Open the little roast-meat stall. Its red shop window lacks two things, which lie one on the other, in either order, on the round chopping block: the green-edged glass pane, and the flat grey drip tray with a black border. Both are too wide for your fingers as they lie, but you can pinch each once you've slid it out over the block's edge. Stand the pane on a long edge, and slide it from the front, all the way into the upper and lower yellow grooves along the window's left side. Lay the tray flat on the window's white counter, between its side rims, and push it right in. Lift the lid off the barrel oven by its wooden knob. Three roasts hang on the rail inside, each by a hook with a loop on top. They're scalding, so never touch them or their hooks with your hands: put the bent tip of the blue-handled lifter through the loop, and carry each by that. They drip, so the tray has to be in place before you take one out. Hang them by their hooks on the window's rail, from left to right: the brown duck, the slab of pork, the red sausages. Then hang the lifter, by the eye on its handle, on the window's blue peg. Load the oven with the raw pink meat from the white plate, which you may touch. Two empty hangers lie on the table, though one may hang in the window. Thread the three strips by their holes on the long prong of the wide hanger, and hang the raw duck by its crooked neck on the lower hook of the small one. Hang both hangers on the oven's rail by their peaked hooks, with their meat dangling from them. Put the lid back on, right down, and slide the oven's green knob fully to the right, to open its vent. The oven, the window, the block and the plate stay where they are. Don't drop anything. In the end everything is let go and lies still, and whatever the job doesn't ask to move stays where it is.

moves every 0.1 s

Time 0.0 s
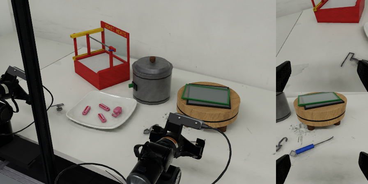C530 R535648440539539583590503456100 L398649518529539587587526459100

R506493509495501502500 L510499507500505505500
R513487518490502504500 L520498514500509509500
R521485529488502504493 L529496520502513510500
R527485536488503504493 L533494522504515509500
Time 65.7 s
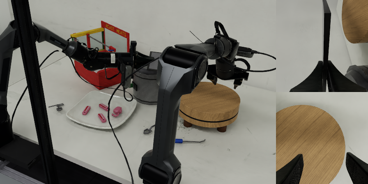C530 R578634496524582552591500457061 L515622524598509517491600502005

L448452517498493501496
L447454517498493502496
L445456517498492502496
L444460518498491502496
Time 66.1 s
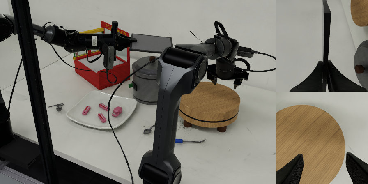C530 R578634496524582552591500457061 L498606530597510524490599501005

L443464519498490502496
L448471518498490502496
L452478517498491503496
L456483516498491503496
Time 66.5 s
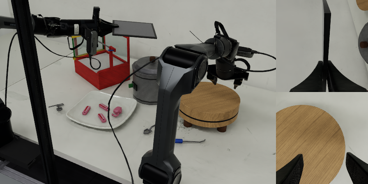C530 R578634496524582552591500457061 L482596536594511533489599499005

L469490512498493502496
L469493512498492501496
L464494514498491501496
L457493516498490501496
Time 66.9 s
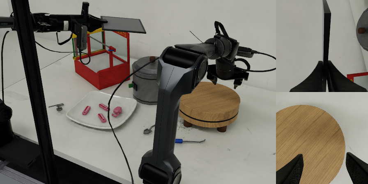C530 R578634496524582552591500457061 L472593540590513541487599498005

L468494511499493501496
L469497510499493501496
L465500511498491501496
L458501514498490500496
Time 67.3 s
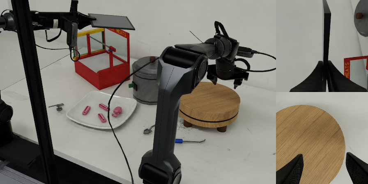C530 R578634496524582552591500457061 L461592544586515548485599496005

L469501510498492500496
L470506510499492500496
L467510512499491500496
L461514515499490501496
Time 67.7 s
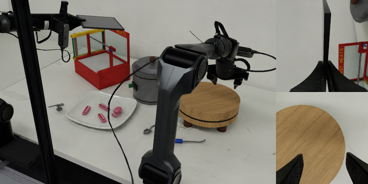C530 R578634496524582552591500457061 L450595548581517556484599494005

L463519517499489500496
L468523517499490499496
L472526517500491499496
L475529519500492499496
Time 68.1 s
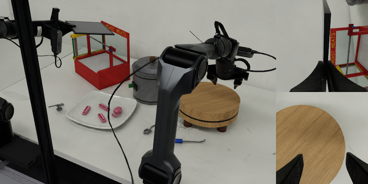C530 R578634496524582552591500457061 L441602553576517563484598493005

L478533520499492499496
L479536521499492499496
L480538521499493499496
L482538521499493499496
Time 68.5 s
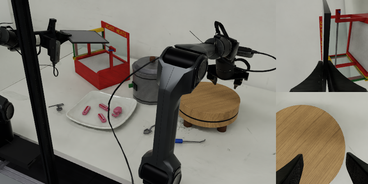C530 R578634496524582552591500457061 L434614559570518569483598491005

L483538521500493499496
L488527515500495499496
L487527515500495498496
L487529516500495498496
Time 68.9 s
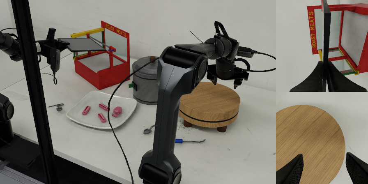C530 R578634496524582552591500457061 L430626565566519573483598490005

L485535518500494498496
L488527514500495499496
L494526517500496499496
L500528521500496498496
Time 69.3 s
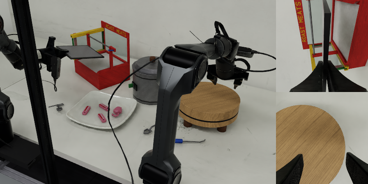C530 R578634496524582552591500457061 L427637570562520576483598489005

L501522518500497498496
L509514519501497498496
L515508520502498498496
L518506520502499497496
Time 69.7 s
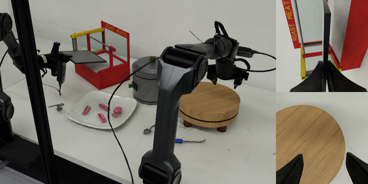C530 R578634496524582552591500457061 L430644575560521577483598487005

L516505517502499497496
L514502514
L512501511
L510499510
